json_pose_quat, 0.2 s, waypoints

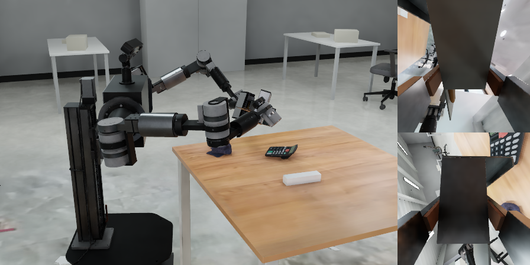R 695 -33 267, 23 89 -38, -33 -30 -89, 52. L 662 10 266, 30 -93 21, 33 30 89, 52. Base. Head -14 36. Camera 336 -1923 851, 3 94 -34, 100 -3 0
{"right": {"position": [0.695, -0.033, 0.267], "rotation": [0.555, -0.806, 0.207, -0.002], "gripper": 0.052}, "left": {"position": [0.662, 0.010, 0.266], "rotation": [0.776, 0.588, 0.225, -0.044], "gripper": 0.052}, "base": [0.000, 0.000, 0.000], "head": [-0.245, 0.628]}

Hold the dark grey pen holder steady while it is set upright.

{"right": {"position": [0.695, -0.033, 0.262], "rotation": [0.544, -0.796, 0.262, 0.039], "gripper": 0.011}, "left": {"position": [0.665, 0.011, 0.265], "rotation": [0.756, 0.593, 0.259, -0.103], "gripper": 0.011}, "head": [-0.242, 0.626]}
